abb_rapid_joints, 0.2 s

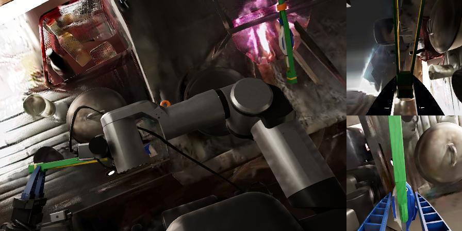R joints -84 -16 69 -90 -71 80 -77, 300 135 123, 5 23 -97, 98 -21 0, 45. L joints 2 77 -59 -82 -126 71 -4, 326 364 134, 88 -48 0, 0 1 -100, 28. Camera 183 9 1001, 19 -7 -98, -32 -95 0
T_ROB_R: MoveAbsJ [-84.0,-15.6,69.1,-89.6,-70.6,79.8,-77.5], vmax, fine, tool0;
T_ROB_R: g_MoveTo 45.2;
T_ROB_L: MoveAbsJ [2.1,76.9,-59.4,-81.7,-125.6,71.1,-4.0], vmax, fine, tool0;
T_ROB_L: g_MoveTo 28.0;

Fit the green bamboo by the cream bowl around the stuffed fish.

T_ROB_R: MoveAbsJ [-85.4,-12.5,68.7,-85.1,-70.9,79.4,-78.7], vmax, fine, tool0;
T_ROB_R: g_MoveTo 0.2;
T_ROB_L: MoveAbsJ [3.7,75.8,-58.9,-89.0,-124.2,67.5,2.9], vmax, fine, tool0;
T_ROB_L: g_MoveTo 0.0;
